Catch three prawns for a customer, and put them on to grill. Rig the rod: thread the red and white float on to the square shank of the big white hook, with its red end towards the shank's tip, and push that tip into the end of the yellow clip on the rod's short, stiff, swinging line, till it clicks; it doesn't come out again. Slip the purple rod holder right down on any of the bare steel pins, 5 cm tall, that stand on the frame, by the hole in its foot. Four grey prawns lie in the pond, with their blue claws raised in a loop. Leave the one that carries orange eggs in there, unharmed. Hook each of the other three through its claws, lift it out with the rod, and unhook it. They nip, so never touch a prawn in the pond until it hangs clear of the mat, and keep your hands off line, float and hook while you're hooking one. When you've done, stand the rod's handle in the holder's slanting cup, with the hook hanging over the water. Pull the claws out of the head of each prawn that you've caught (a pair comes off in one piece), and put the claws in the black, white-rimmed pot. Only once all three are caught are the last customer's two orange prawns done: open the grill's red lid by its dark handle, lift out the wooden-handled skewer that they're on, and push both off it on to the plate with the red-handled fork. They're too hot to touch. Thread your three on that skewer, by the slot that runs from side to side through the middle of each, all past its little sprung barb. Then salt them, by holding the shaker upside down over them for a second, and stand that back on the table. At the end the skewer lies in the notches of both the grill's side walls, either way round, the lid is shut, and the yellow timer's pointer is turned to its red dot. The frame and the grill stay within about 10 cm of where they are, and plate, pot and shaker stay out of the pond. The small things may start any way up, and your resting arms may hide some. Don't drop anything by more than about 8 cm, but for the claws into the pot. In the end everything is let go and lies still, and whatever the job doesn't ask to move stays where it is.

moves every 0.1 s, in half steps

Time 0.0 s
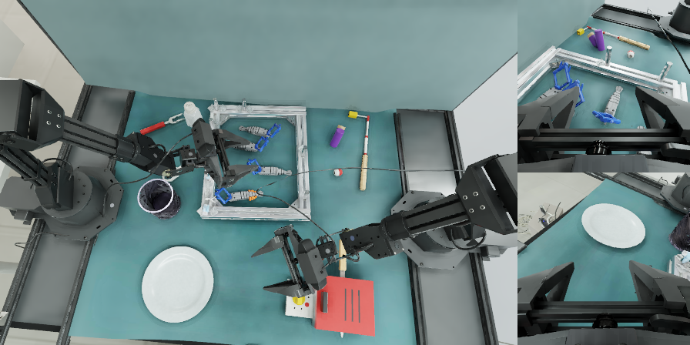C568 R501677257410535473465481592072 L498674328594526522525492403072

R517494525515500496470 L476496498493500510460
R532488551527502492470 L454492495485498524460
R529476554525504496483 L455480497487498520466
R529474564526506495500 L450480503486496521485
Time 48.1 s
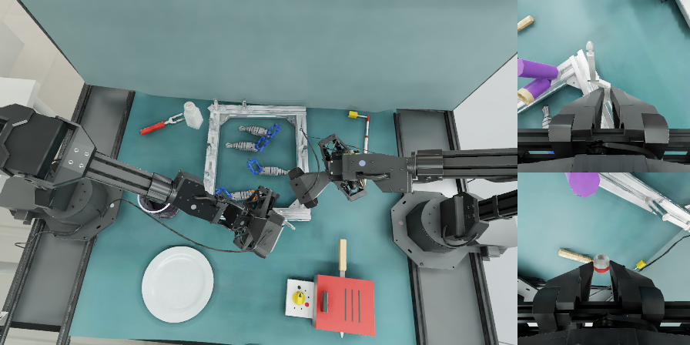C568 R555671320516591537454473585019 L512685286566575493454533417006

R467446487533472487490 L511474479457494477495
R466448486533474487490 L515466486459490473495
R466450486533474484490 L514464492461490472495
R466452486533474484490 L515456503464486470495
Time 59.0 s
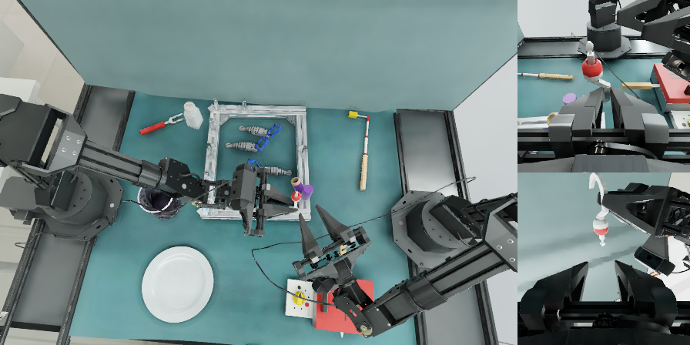C568 R527640288458499591409499458034 L522662290597519487486503401006

R499490496
R499490496
R499492496
R499492496
R499490496
R499494496
R500492497
R500494497
R500494497
R499494498
R500494497
R500494497
R500492497
R499494496
R500494497
R510504507487500513500
R522512516475500524500
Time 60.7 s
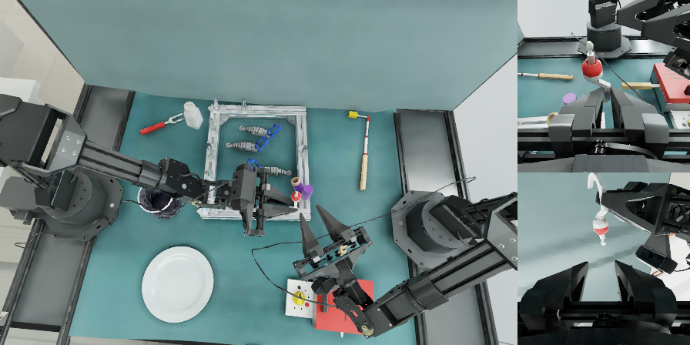C568 R528640288458502591409493458034 L522662290597519487486503401006

R531520524470500530500
R535526529469500532500
R533526530469502532500
R532526528467502530500
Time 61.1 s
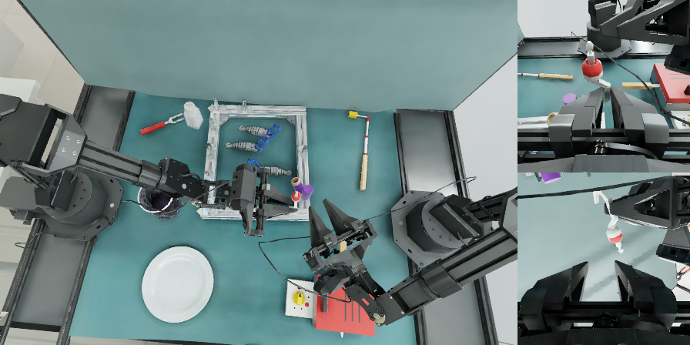C568 R534645292456511589414466462034 L522662290597519487486503401006

R533526530467506530500
R533528533467508530500
R533526533469510532500
R532526531469512532500
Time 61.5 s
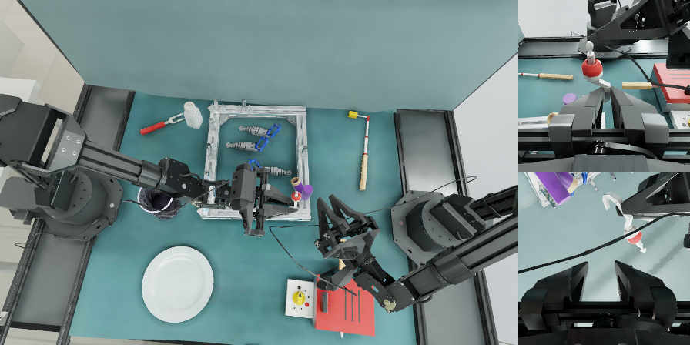C568 R539650297457520588422443474034 L522662290597519487486503401006

R532526531467514530500
R532526531469514529500
R530526530470516530500
R531526527470516530500
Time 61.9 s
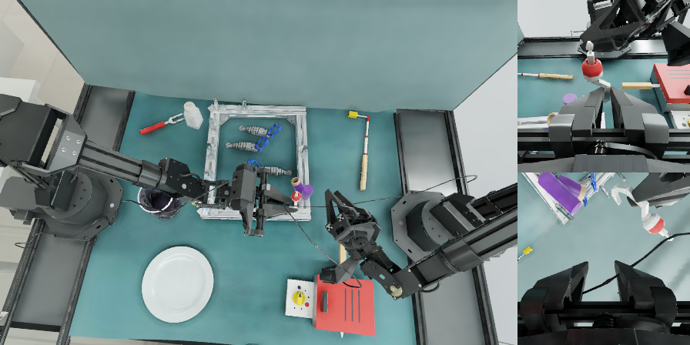C568 R544654301459528587434426493034 L522662290597519487486503401006

R529526528470518530500
R530526530470520530500
R530526530472520529500
R531526527472522529500
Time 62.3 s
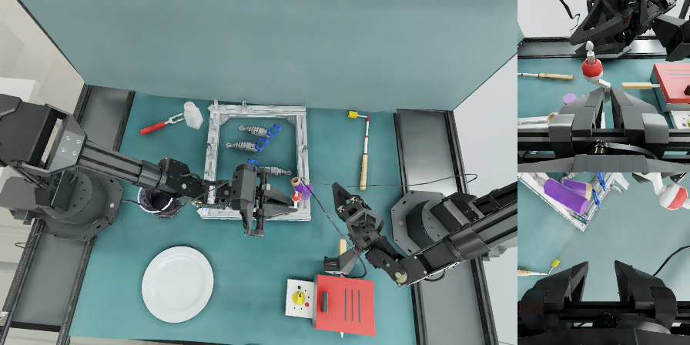C568 R549659305462536585450415514034 L522662290597519487486503401006

R529526525472522529500
R531524527475524529500
R528524527475526529500
R527524525475526529500
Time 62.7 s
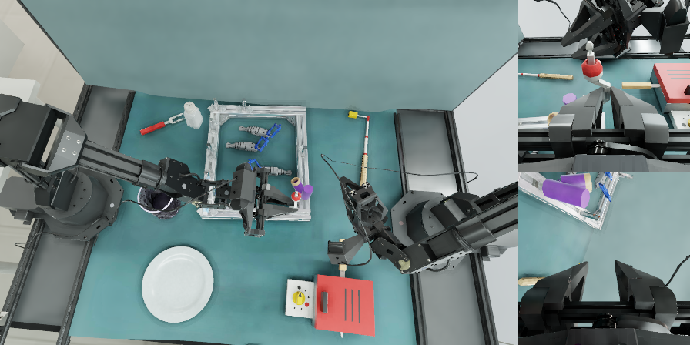C568 R553662309465543583470411534034 L522662290597519487486503401006

R519518518483518518500
R519518515487516515500
R519518515487518515500
R518518517485518517500
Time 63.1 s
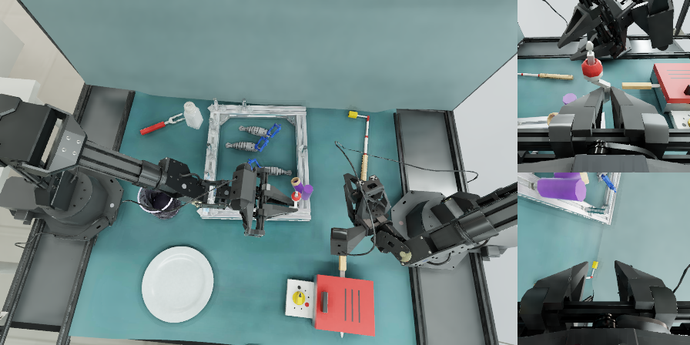C568 R556665311468547582484412544034 L522662290597519487486503401006

R515514513490512510500
R513512510492512509500
R514512512490514510500
R515514513490516513500
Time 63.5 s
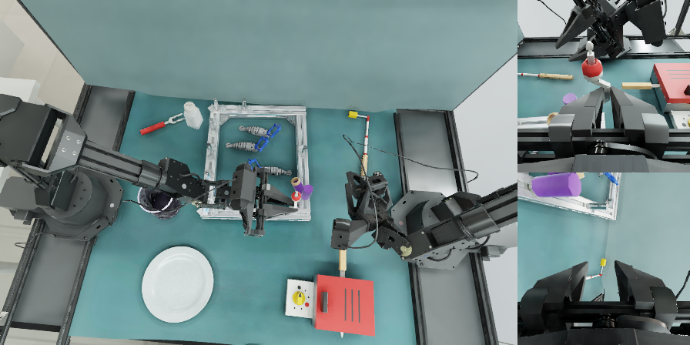C568 R557666312470550582493414550034 L522662290597519487486503401006

R517516515488518514500
R513514510492512509500
R509510508495508504500
R506506505
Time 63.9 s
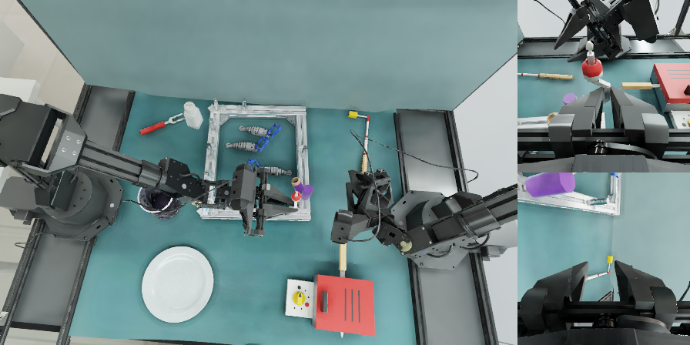C568 R558667313472552581500416554034 L522662290597519487486503401006

R505506504
R505506504
R505506504
R505506504
R502506503
R502506503
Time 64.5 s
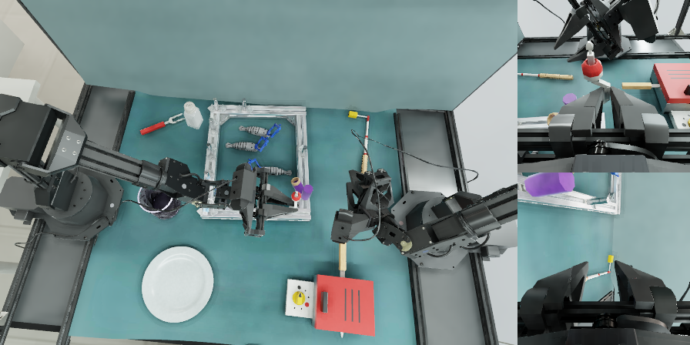C568 R559667313472552581501416554034 L522662290597519487486503401006

R502504503
R502504503
R502506503
R502506503
R504504502
R504504502
R502504503
R502504503
R501504502
R501504502
R502504503
R502504503
R512510509494512509500
R519518515487522520500
R524522522481530525500
R524522522479532526500
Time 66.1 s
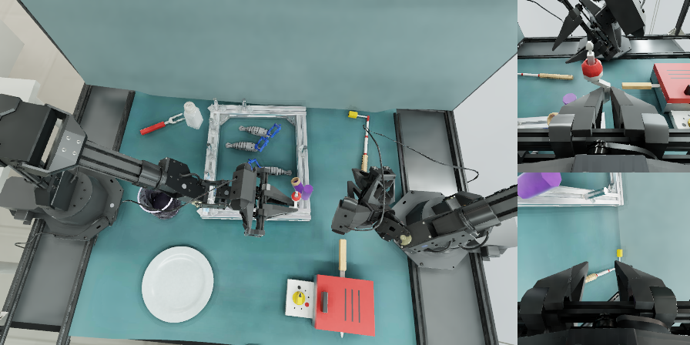C568 R561670315476555580518422560034 L522662290597519487486503401006

R526520521482534526500
R525522519482534526500
R526522521484534525500
R526522521484534525500
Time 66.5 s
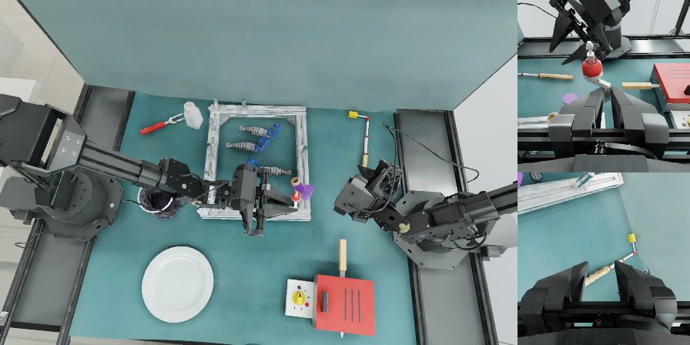C568 R565673318482560578543434561034 L522662290597519487486503401006

R526522521484536525500
R525520519485536524500
R525522519485536524500
R523522517487536523500
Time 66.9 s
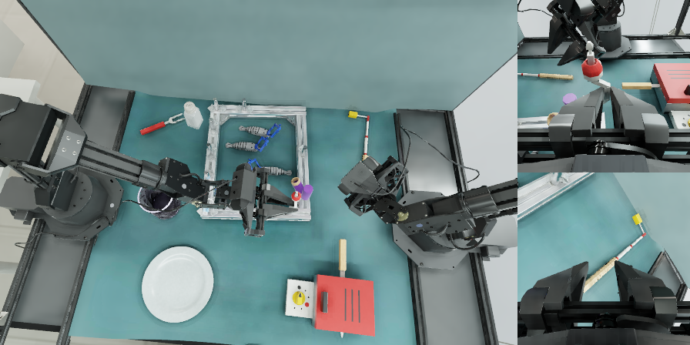C568 R568676321489565575566448554034 L522662290597519487486503401006

R523520517487538523500
R526522518489538521500
R526522518489538521500
R526522518489538521500
